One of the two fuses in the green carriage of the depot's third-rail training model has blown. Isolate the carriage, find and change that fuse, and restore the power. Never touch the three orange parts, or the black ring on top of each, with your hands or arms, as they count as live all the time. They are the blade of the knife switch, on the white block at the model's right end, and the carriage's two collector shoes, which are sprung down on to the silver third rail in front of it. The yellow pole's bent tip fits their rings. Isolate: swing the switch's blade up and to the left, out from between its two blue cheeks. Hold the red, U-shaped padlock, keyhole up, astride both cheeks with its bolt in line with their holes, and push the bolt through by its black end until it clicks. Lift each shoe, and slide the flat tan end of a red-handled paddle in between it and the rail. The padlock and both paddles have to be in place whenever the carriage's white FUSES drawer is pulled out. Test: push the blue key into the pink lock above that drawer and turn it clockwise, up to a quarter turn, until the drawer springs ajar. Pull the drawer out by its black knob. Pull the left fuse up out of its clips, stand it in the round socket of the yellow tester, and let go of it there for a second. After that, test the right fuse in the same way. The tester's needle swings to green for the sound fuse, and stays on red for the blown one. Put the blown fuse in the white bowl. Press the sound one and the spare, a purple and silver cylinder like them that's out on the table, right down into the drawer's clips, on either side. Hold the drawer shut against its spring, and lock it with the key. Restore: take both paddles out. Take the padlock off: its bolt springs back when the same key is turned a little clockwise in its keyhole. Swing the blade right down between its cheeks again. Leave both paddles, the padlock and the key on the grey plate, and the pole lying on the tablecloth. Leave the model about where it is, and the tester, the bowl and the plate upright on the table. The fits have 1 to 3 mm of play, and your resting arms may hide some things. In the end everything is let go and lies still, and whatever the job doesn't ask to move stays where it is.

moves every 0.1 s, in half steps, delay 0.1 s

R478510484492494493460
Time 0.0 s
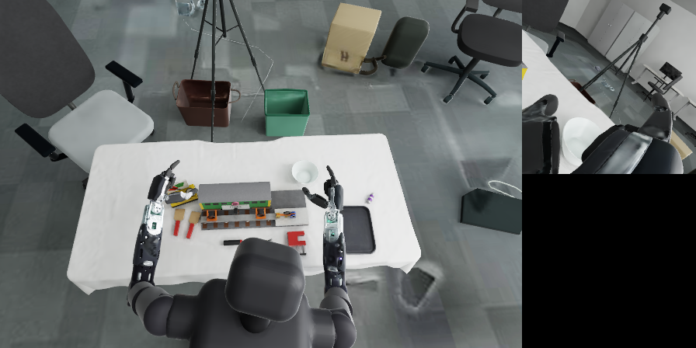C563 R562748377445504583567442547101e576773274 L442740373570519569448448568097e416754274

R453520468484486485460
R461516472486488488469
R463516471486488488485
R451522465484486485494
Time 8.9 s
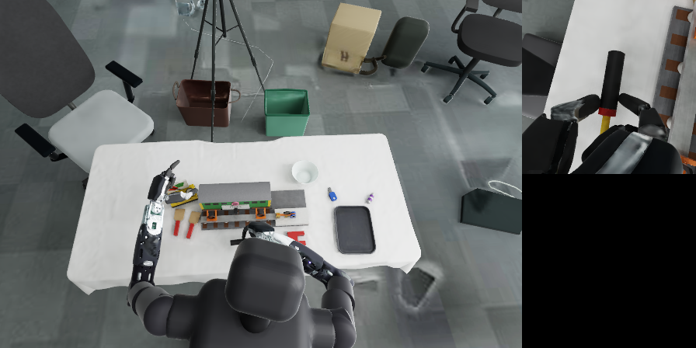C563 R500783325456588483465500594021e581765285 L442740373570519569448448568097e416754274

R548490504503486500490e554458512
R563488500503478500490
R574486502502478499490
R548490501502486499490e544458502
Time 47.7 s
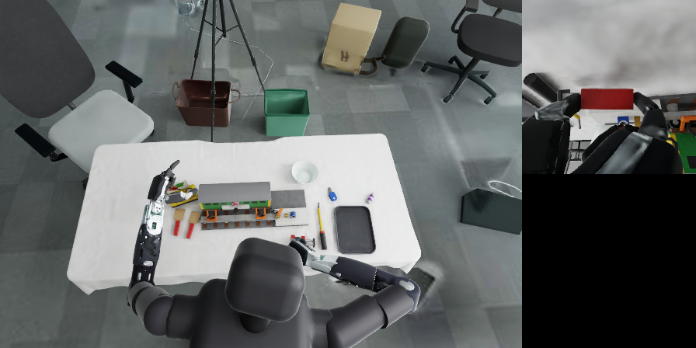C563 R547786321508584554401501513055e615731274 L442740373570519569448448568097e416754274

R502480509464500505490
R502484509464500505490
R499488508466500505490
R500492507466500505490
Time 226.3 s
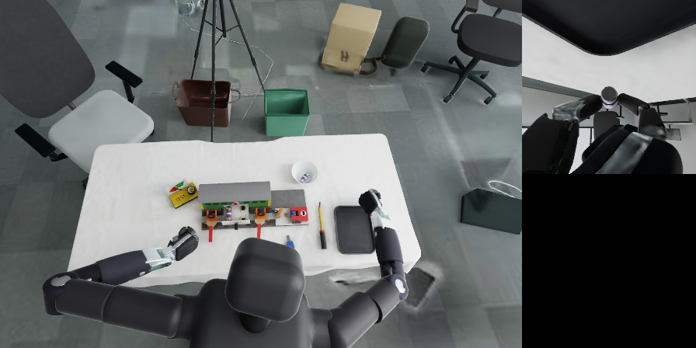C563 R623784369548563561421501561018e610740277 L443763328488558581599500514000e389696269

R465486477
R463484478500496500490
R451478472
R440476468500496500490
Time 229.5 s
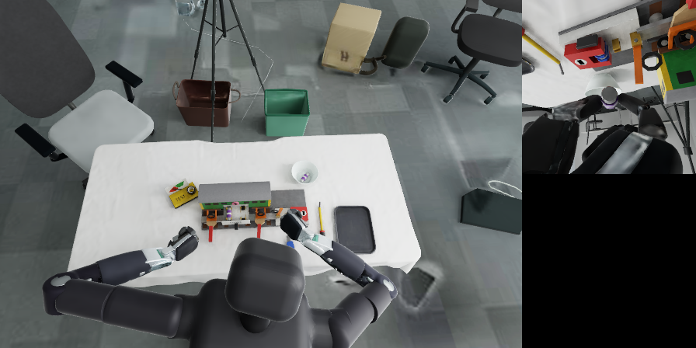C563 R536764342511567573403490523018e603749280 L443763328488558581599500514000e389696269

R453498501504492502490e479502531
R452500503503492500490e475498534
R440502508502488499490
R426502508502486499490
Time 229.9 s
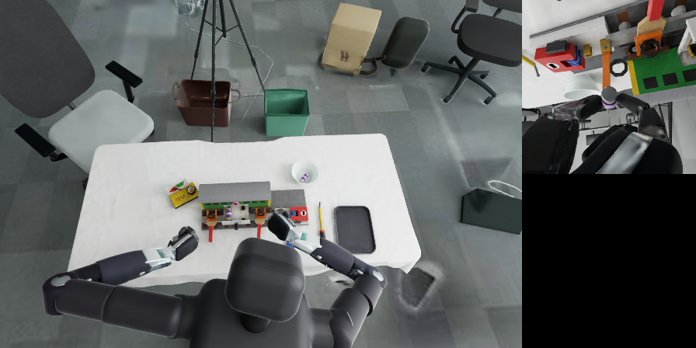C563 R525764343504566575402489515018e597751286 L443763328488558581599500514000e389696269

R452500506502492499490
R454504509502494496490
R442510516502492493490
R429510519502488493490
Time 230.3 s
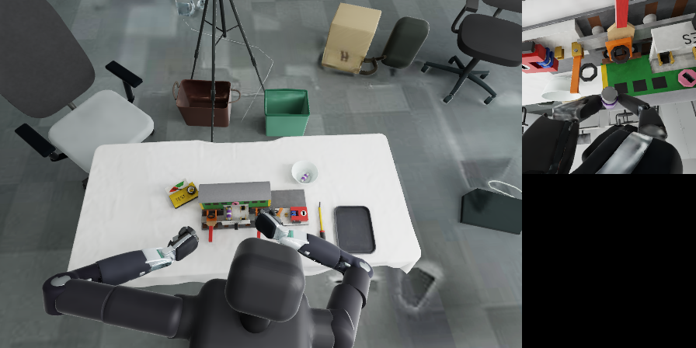C563 R515765344502565576401491510018e589753292 L443763328488558581599500514000e389696269

R454506515504492495490
R456508515504494495490
R452512519502494493490
R449508516501492494490e459488529
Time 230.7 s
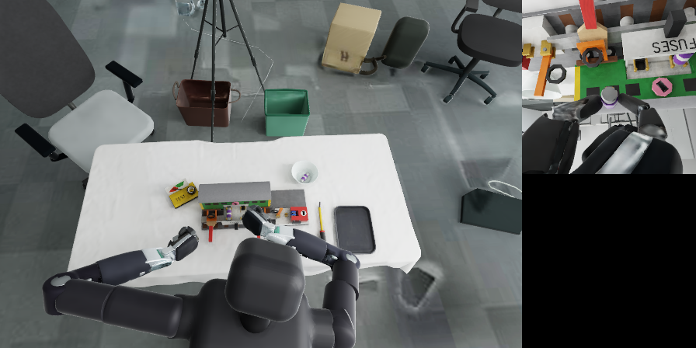C563 R503767348501564577400496504018e579753299 L443763328488558581599500514000e389696269

R461506515502494496490e468488524
R470504513502496496490
R479512509
R486516505502498499490
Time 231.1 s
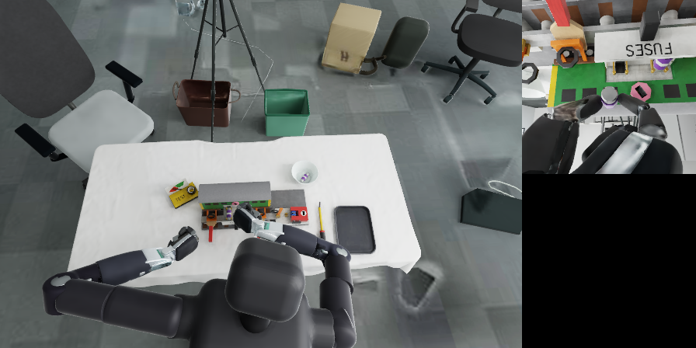C563 R496769351500564577400499501018e573752302 L443763328488558581599500514000e389696269

R492516503
R494512502
R494512502502498499490
R494512502
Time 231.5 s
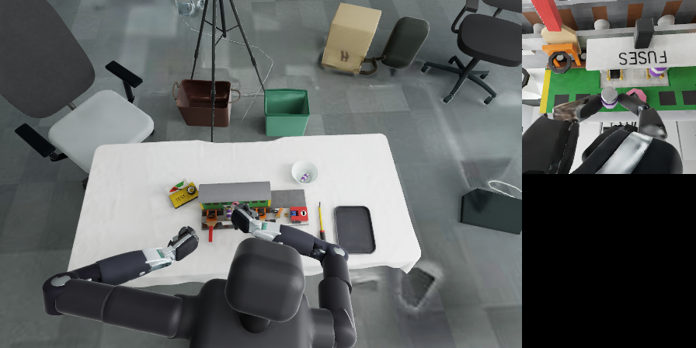C563 R495771351500563578400500500018e572753303 L443763328488558581599500514000e389696269

R494512502
R494510502
R497506502
hold
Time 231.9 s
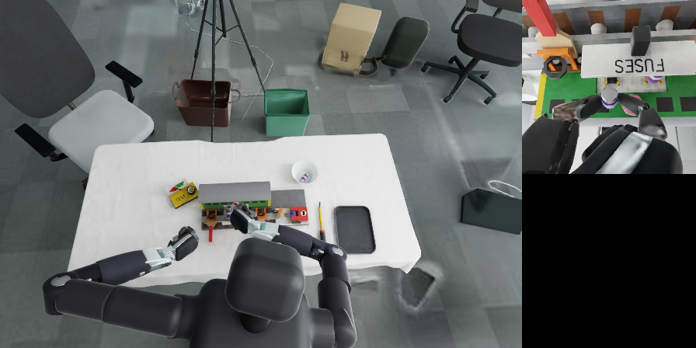C563 R494773351500563578400500499018e571753303 L443763328488558581599500514000e389696269

hold
hold
R500510503
R498516504
R500518503
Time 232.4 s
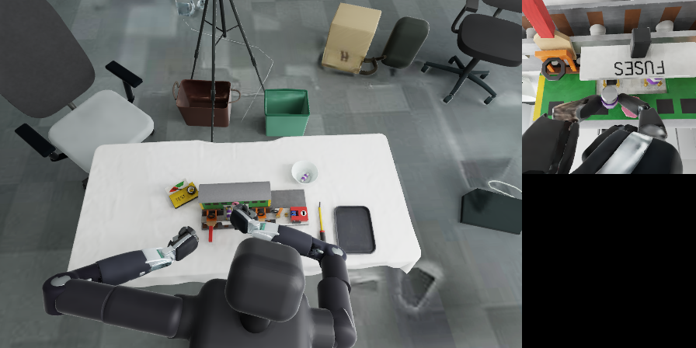C563 R494774352500562578400500499018e571753303 L443763328488558581599500514000e389696269

R500514500
R500514500
R500512500
R500508500499500498516
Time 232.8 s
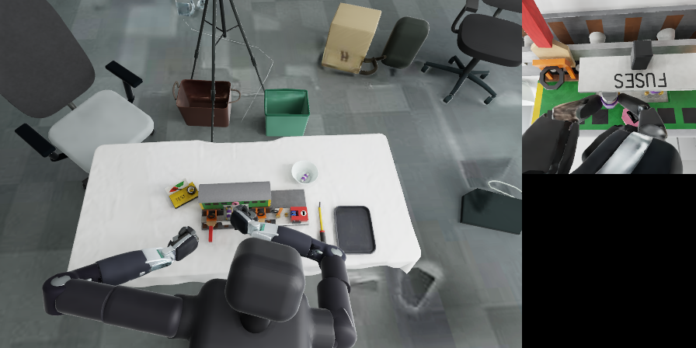C563 R494777352500563578400500499018e570754302 L443763328488558581599500514000e389696269

R500504500499500498516
R500500500500500500510
hold
hold
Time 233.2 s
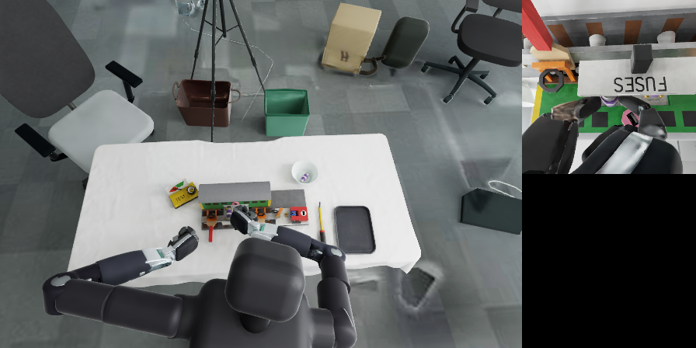C563 R494778352500563578400500499020e570754302 L443763328488558581599500514000e389696269

hold
R500478500
R500456500
R501466502487496500475
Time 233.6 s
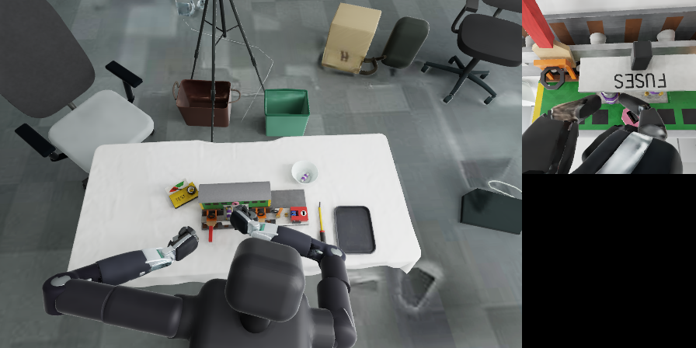C563 R494775352500563578400501500020e570754303 L443763328488558581599500514000e389696269

R501490502474492499475
R502500506472492499500
R501500504472492499500
R501498504484496499500
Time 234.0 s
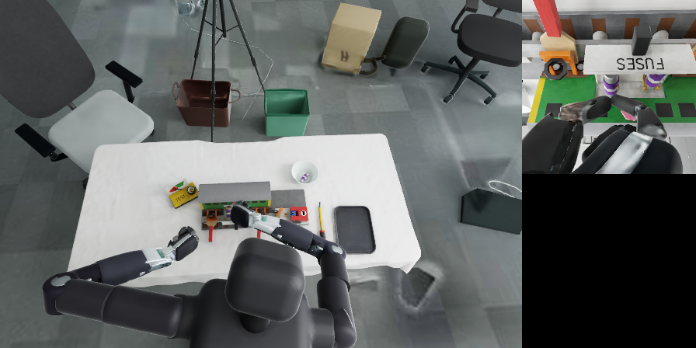C563 R494773352496578563400501493000e570751304 L443763328488558581599500514000e389696269

R501498504
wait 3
R500504500
R500510500
R500512500
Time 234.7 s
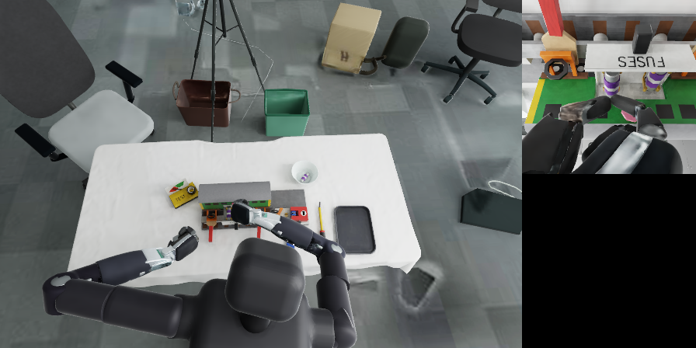C563 R494774353496579562400501492000e569751305 L443763328488558581599500514000e389696269

R499510498
R499510498
R499512498
R502510499e504490505
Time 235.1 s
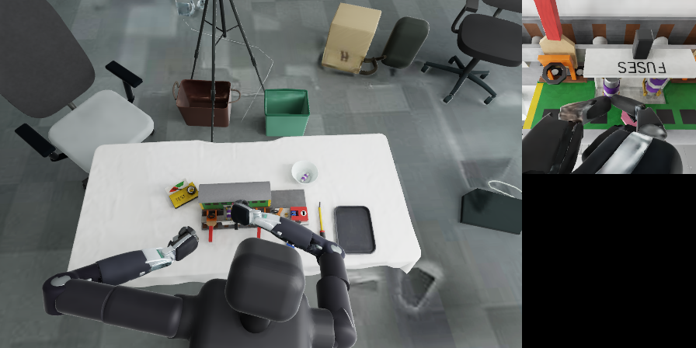C563 R494775352496579562400501492000e569751305 L443763328488558581599500514000e389696269

R500512497e506490505
R503510500
R502508499
R502510499
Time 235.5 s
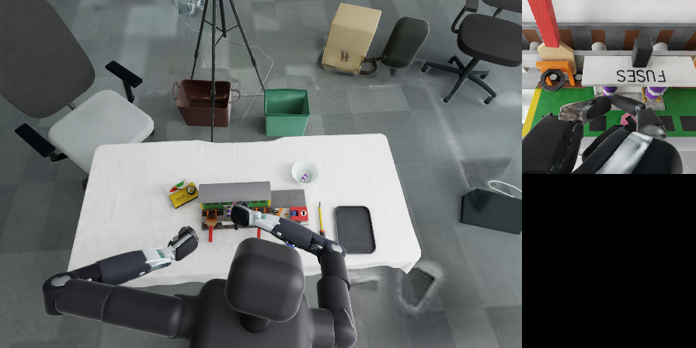C563 R494777352496579561400501492000e570751305 L443763328488558581599500514000e389696269

R502512499
R502510499
R502508499
R502506499
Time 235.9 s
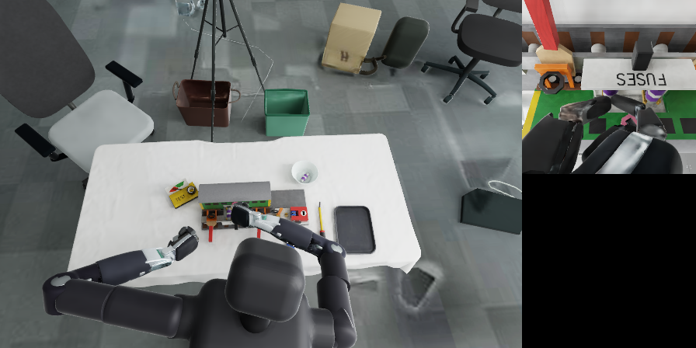C563 R494778352495578562400500492000e570751305 L443763328488558581599500514000e389696269

R503506500
R503506500
R502506499
R500500500
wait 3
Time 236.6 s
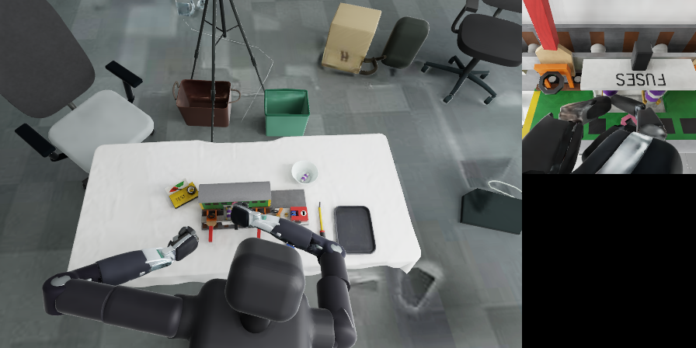C563 R494778352496579562400500492000e570751305 L443763328488558581599500514000e389697269

R504472492501500502500 L512506503500494487500
R506444485502498503500 L528514507499490476500
R503446488 L524514505497492480500
R525472476508494511540 L524512505497492480500
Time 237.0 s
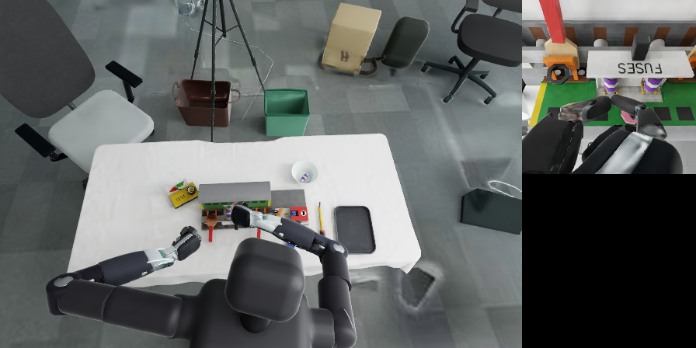C563 R495771350495578562400500492000e574750304 L446765328491560580598489519000e389702269

R547490462513492520540 L525512506497490477500
R552500463512494519528 L525512506499490478500
R551508461513494518512e578498454 L523510507499490478500
R554512459517494520506e581496444 L522510506496490478500
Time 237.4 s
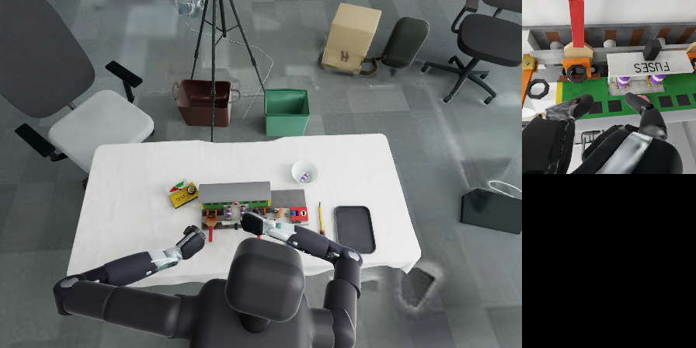C563 R504770343481570569402487486038e586750296 L451767329495562578593474526000e389709269

R557516457516494518500 L524512505496490478500
R556520455515496516500 L522512506499488478500
R556524455519498515500 L522510506497488480500
R555524453519498515500 L521510504496488478500
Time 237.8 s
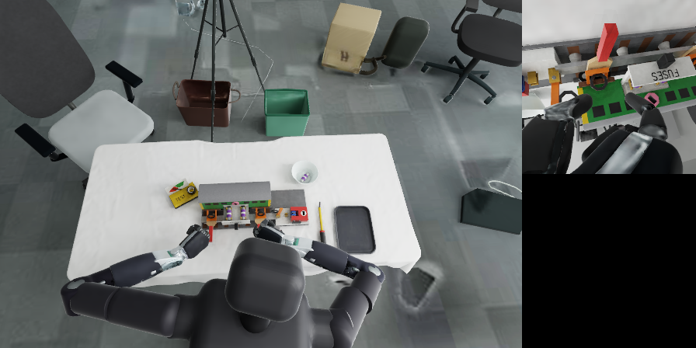C563 R516774334470556577405477480038e600749284 L456770330499564577586461534000e390716269

R535516466509498508500 L514506505499492486500
R533520467510500507500 L512508503498494487500
R540522460520500513500 L516508505497490482500
R549534453517500512500 L519510506497488480500
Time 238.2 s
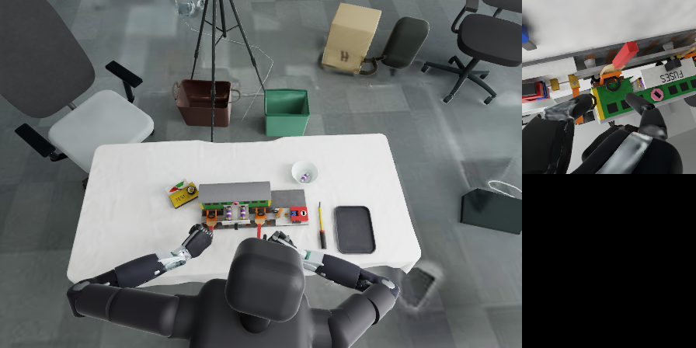C563 R524778327466544583407472477038e608746274 L459771331502566575578452540000e391721268

R533522467512500509500 L512506503498492487500
R529526468512500506500 L511506504498492487500
R534534462519502508500 L515506506497490482500
R541546454519504508500 L516508505496488481500
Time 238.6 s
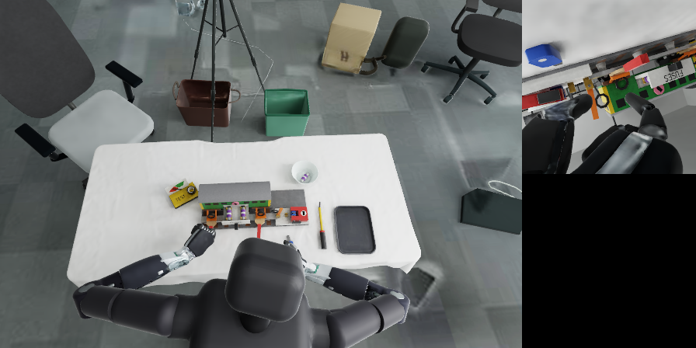C563 R531784320464531588409469474038e612744266 L462773332504567574569445546000e393727267

R526532468512502506500 L512506503498492487500
R509514486 L515508504497488482500
L520512507492482473500
L523514507491480469500
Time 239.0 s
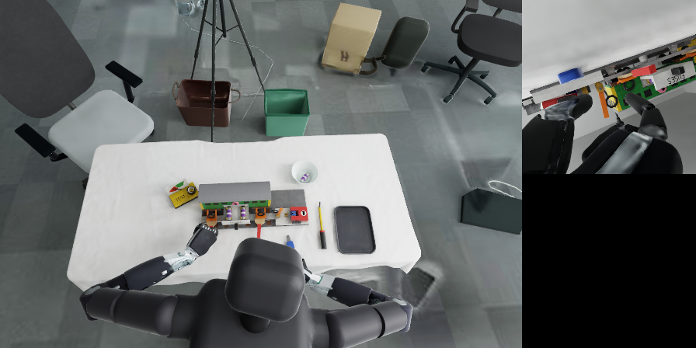C563 R535788316465526590409468473038e613744262 L464774333506568573559438553000e395732266

L523512507493480470500
L522512506493478470500
L520512507493478470500
L519514506491478472500
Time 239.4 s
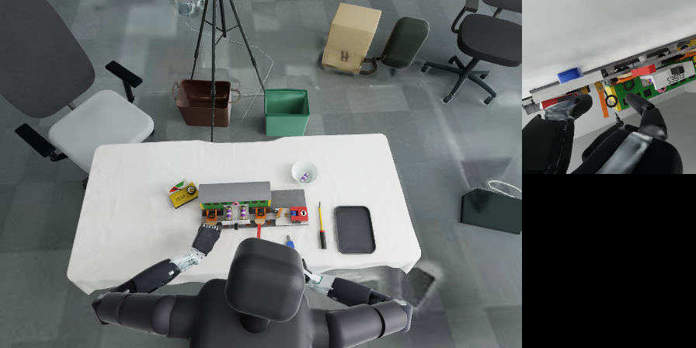C563 R534788316464526590409468473038e613744261 L469777334510570570535431564000e400741264

L519514506491480472500
L512508503494488482500
L508508504495488486500
L508508504492486483500
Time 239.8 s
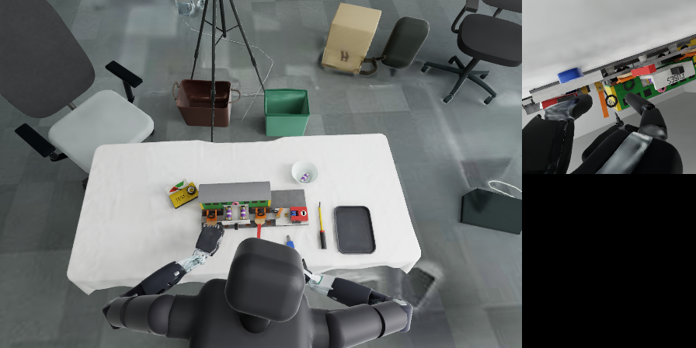C563 R535788316464525590409468473038e613744261 L472779335514572568514431571000e406748261

L510508503494486482500
L507506502497492490500
L506506501496492491500
L507506502495490486500e527526477
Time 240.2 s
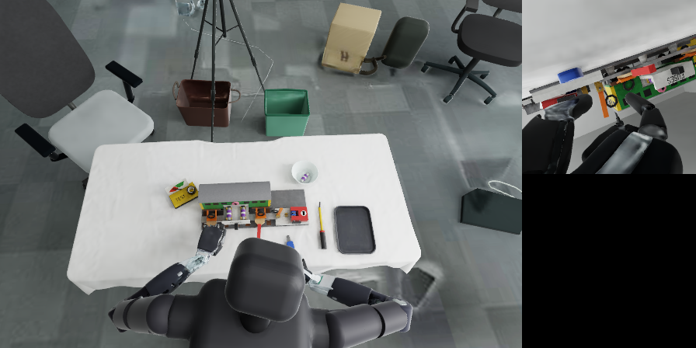C563 R535788316464525590409468473038e613744261 L474780335516573566503433574000e410752258

L508508504495488484500e535530473
L507508502495488486500
L504504502497494492500
hold
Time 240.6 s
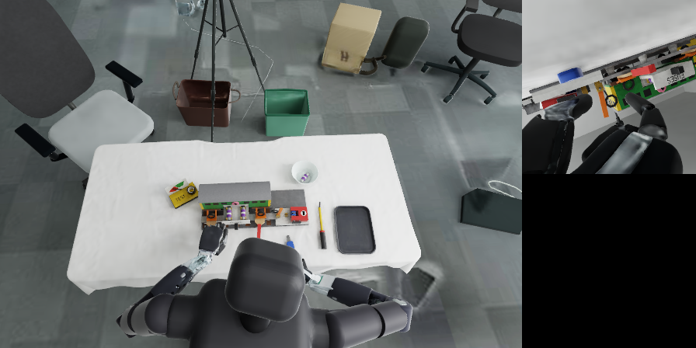C563 R534788316464525590409468473038e613744262 L475781336518574565493435576000e413755256

hold
hold
R512508513500502483500
R525516523499502466500
R530516530499504463500
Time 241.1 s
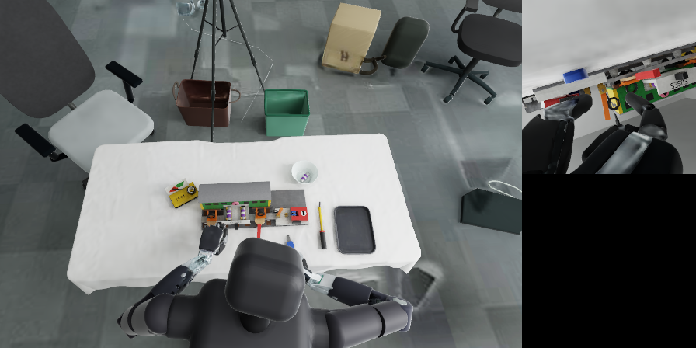C563 R537790318468530590406479474038e613743263 L475782336518574565492435576000e414755255

R531518531499504463500
R523522523500502470500
R516526518500502480500
R507530510500502490500
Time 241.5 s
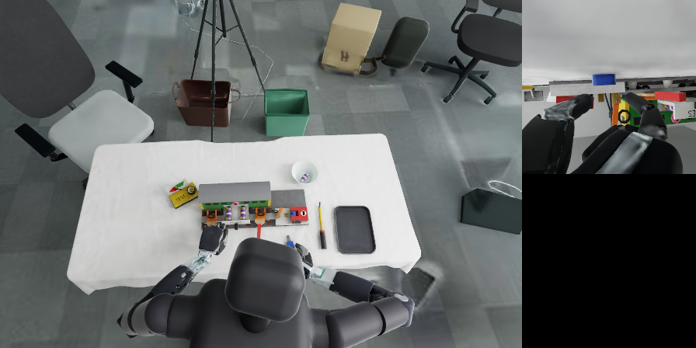C563 R542794322477536590403499476038e613742265 L475782336518574565492435576000e414755255

R504530505
R501518502499502498460
R503508500499500498460
R500502500500500500481
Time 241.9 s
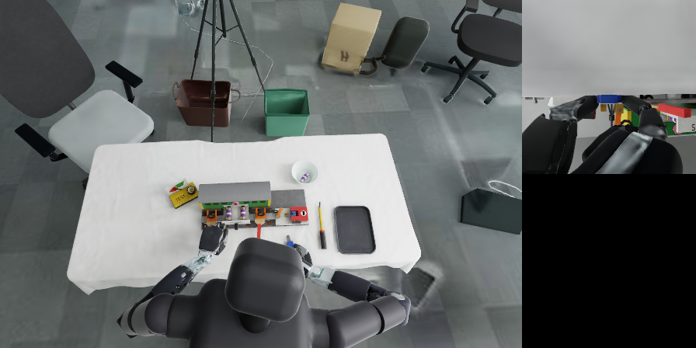C563 R542797323478536590403501476025e612744266 L475782336518574565492435576000e414755255

R500502500500500500481
R503504500499502498481
R503480500
R501458502
R500444503
R500442503
